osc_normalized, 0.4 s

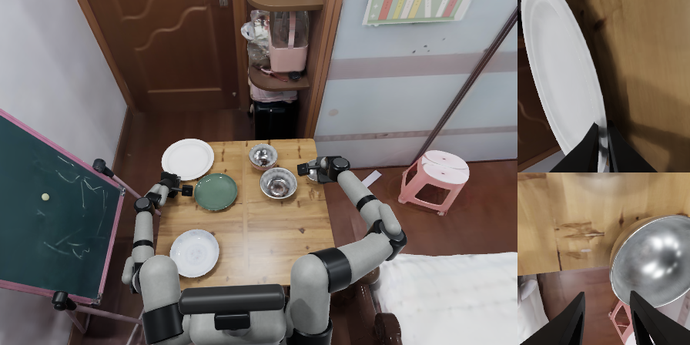R 541 -320 101, 17 1 -99, 99 -1 17, 36. L 626 275 19, 74 -27 -61, -58 21 -79, 7. Camera -124 -42 1148, 56 -2 -83, -5 -100 -1

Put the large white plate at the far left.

[0.000, 0.000, 0.000, 0.000, 0.000, 0.000, 0.20, 0.006, 0.001, 0.010, 0.000, 0.000, 0.000, 1.00]
